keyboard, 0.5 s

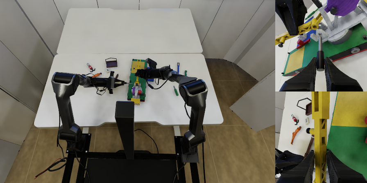R 23 849 614, -68 62 39, 71 69 14, 19. L -84 882 570, 88 40 25, -8 65 -76, 12. Camera 968, 2 87 50, 100 -2 0

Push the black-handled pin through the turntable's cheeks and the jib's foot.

R> d1 x13 L> x12
